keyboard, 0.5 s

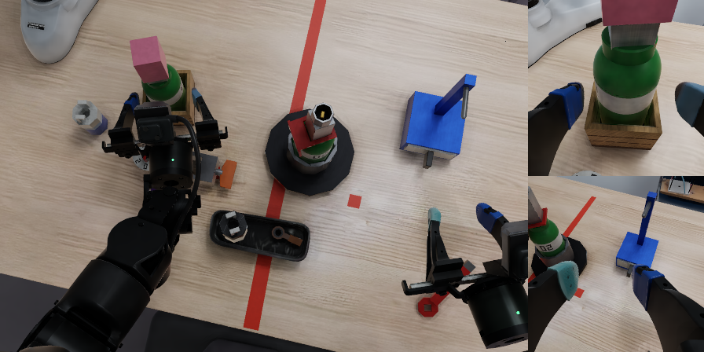R 218 609 76, -13 47 87, 99 0 14, 47. L -142 734 260, -13 31 94, 99 2 13, 72. Camera 821, 0 98 19, 100 0 0

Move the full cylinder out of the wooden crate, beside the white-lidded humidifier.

L> a2 f3 w11 x55
